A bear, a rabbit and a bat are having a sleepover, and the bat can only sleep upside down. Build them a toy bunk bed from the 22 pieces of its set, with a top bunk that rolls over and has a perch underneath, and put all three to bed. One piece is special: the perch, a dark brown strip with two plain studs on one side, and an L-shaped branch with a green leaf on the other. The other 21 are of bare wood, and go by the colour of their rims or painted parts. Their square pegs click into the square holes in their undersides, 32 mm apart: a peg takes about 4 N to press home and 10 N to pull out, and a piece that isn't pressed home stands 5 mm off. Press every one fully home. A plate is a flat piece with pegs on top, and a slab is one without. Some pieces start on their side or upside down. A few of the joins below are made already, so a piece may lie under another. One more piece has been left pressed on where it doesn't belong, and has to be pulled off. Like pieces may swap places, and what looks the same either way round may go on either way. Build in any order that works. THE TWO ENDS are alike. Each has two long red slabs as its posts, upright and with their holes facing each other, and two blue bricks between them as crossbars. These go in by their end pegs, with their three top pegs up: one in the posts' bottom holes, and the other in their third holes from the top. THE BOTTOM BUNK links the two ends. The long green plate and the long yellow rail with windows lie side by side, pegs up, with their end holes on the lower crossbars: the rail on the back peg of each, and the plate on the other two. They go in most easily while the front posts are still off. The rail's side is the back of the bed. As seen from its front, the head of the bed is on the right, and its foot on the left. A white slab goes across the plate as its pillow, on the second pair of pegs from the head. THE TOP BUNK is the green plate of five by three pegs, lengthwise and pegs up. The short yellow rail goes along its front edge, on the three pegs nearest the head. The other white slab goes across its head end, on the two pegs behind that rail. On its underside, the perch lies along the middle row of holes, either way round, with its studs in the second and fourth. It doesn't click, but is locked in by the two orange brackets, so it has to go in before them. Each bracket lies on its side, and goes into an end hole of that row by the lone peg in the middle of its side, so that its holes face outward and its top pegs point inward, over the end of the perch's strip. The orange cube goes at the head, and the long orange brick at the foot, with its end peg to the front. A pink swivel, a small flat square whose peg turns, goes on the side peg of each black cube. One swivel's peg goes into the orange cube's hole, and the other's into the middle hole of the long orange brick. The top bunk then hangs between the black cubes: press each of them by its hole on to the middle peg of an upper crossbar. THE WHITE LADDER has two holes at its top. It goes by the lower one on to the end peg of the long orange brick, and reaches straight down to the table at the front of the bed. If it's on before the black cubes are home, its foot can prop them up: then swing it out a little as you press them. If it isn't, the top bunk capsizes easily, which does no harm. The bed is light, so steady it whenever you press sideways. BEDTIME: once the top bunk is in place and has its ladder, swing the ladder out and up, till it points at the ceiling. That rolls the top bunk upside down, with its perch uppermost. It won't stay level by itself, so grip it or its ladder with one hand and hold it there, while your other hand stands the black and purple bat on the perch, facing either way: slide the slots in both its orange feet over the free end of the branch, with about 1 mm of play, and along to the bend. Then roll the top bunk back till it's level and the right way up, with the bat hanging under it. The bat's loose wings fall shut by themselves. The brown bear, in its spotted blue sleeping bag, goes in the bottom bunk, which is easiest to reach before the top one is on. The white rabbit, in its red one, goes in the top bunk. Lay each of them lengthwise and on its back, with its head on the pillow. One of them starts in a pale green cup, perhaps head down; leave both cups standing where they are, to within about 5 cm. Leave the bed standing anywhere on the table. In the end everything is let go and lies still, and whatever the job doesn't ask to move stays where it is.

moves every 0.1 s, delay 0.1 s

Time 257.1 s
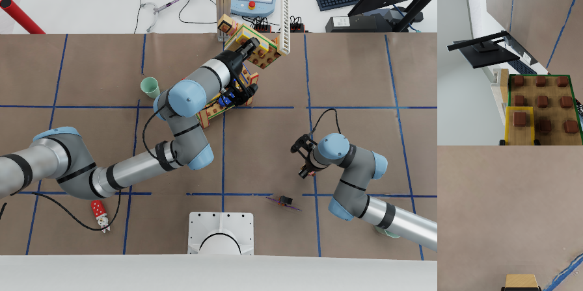C576 R591763288506600494572500569032 L528662364555541573446584492032

R485475519513523507490
R480467527519532509490
R475459536523542514490
R472454543525549517490
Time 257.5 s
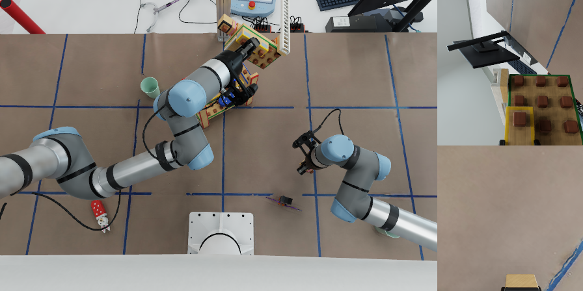C576 R588758292502600503582497556032 L528662364555541573446584492032

R471451550526554522490
R471449555526557525490
R473449558525558529490
R474449561524558531490
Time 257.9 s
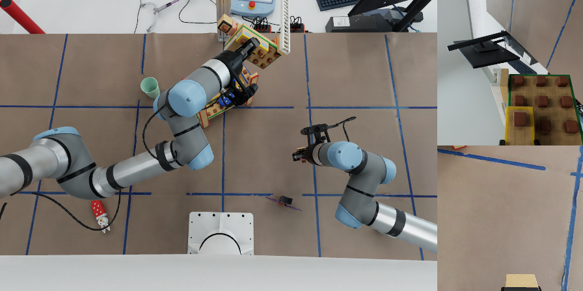C576 R581747304493596527599503516032 L528662364555541573446584492032

R476450563523557535490
R477451564522556537490
R477451565521554540490
R480453566521553542490
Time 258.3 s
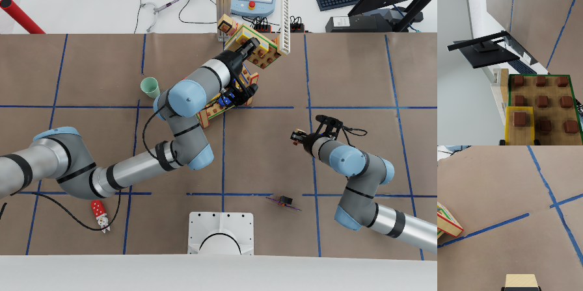C576 R576735319487585550591530472032 L528662364555541573446584492032

R481453567521550544490
R482453567522549546490
R484453567522546548490
R485453567523544550490
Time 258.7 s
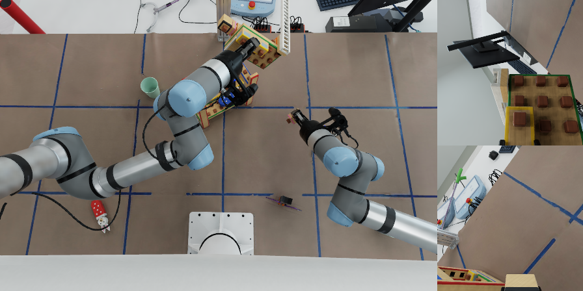C576 R571724335486569571556565448032 L528662364555541573446584492032

R485453566524541551490
R486452566526539552490
R485451565527535553490
R484449563529532553490
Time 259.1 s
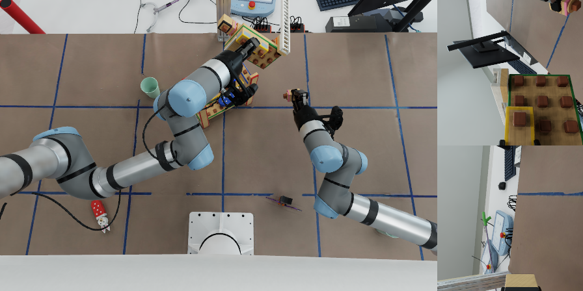C576 R568713351490547587505588453032 L528662364555541573446584492032

R479448557528526549490
R475448552526522544490
R471454539520515533490
R469461529514510523490
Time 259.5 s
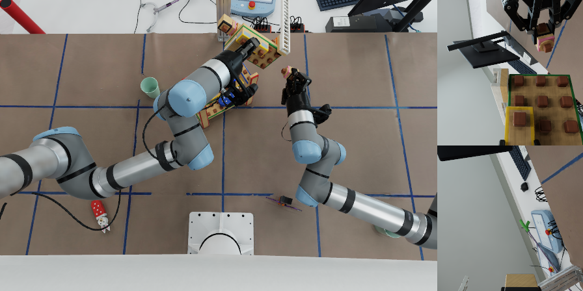C576 R563701366498523597459589478032 L528662364555541573446584492032

R474472518509506513490
R480481511505503507490
R487489506502502503490
R493494504
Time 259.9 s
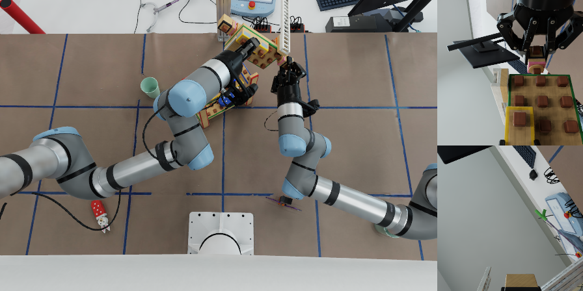C576 R557693371502514599446583489032 L528662364555541573446584492032

R496496502
R498498501
R499498501
R499498501
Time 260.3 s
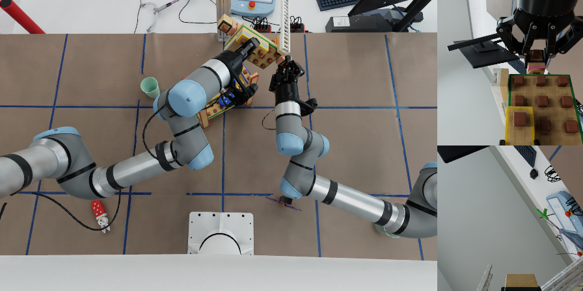C576 R556692372502514599446583490032 L528662364555541573446584492032

R499498501
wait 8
R500501499
R500500499
R498500499500499500490
R497499498
R496498498
R495498498
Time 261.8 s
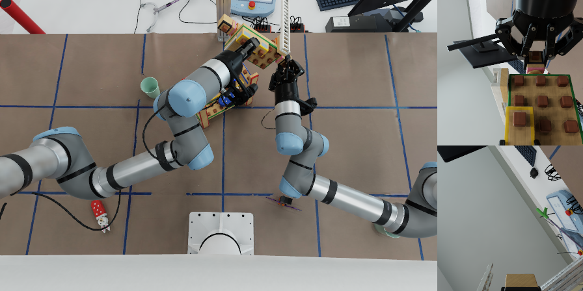C576 R555692372502513599445583490032 L528662364555541573446584492032

R495498498
R496498498
R497498499
R497498499
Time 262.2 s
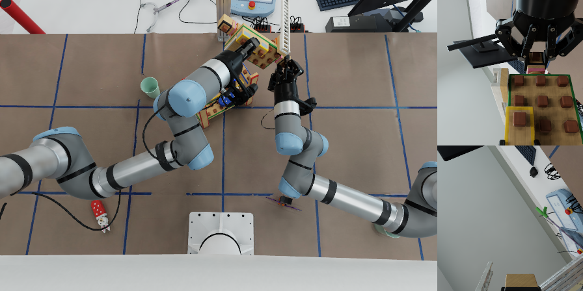C576 R555691372502513599445583490032 L528662364555541573446584492032

R497498499
R496498499
R496498499
R496498500
R496498500
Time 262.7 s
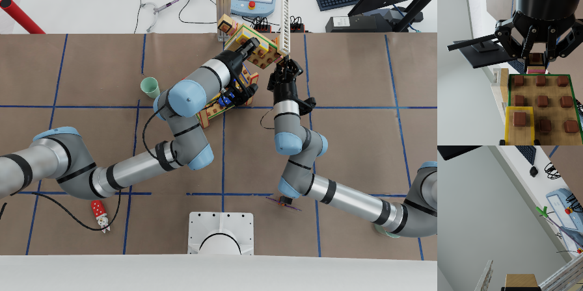C576 R554691372502513599445583490032 L527662364555541573446584492032

R497498499
R497498499
R498499499
hold
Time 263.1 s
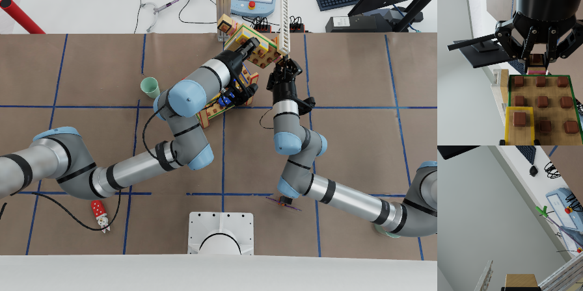C576 R553690372501514599445583490032 L528662364555541573446584493032

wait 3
R499499500501499501490
hold
hold
R500500501
hold
hold
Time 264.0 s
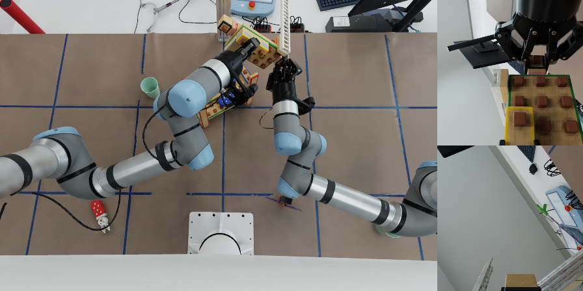C576 R553690372501513599445583490032 L528662364555541573446584493032

hold
hold
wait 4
R500500500499500499490
hold
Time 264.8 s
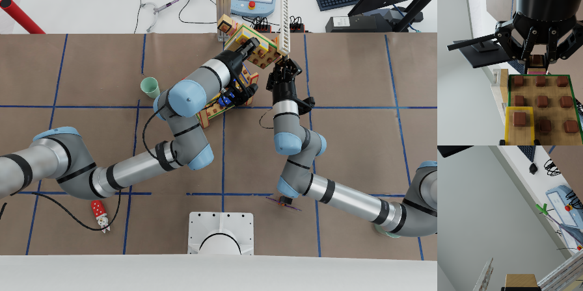C576 R553690372501513599445583490032 L527662364555541573446584492032

R498499500499501500490
R497499500
R495498501
R493496502500500502490
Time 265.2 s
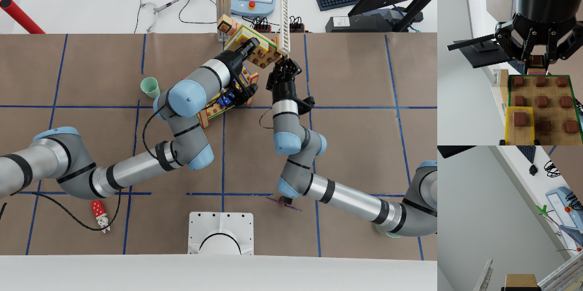C576 R553690372501513599445583489032 L527662364555541573446584492032

R492496502
R492496503501499502490
R493497503
R494498502
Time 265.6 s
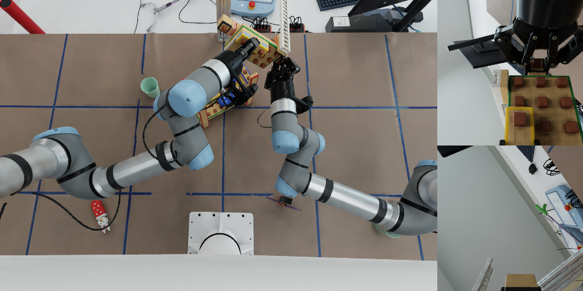C576 R551689373501513599444582490032 L528662364555541573446584493032

R495498501
R496498500
R496498499
R496498499
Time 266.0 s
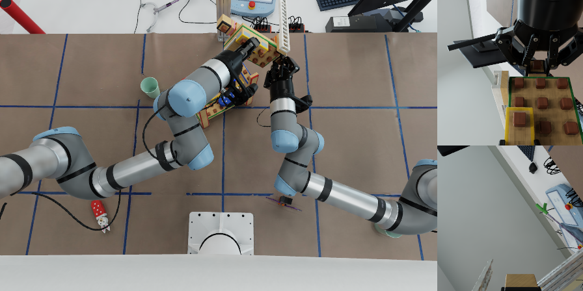C576 R551689373501513599444582490032 L527662364555541573446584493032

R496498499
R496498499
R496498499
R497498499
R497498499
R497498499
R497498499
R497498499
R497498499
R498499499
R498499500
R499500500
R500500500
R500500500500500500514
R500500500500500500506
R500500500500500500506
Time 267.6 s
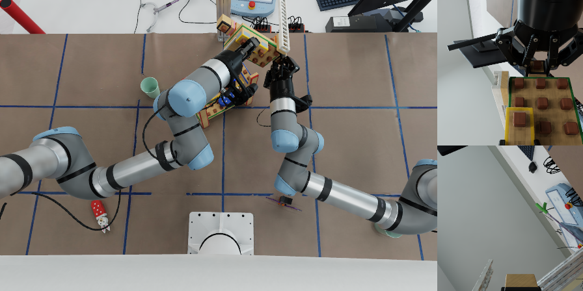C576 R551689373501513599444582490032 L527662364555541573446584493032

R500500500500500500506
R500500498
R500500497
R500499492
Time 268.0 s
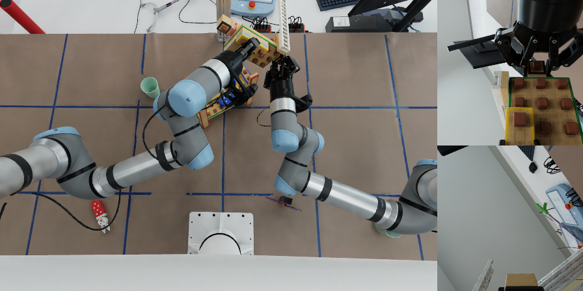C576 R551689373501513599444582490037 L528662364555541573446584493032

R499499487
R499499477
R499498468
R500495456
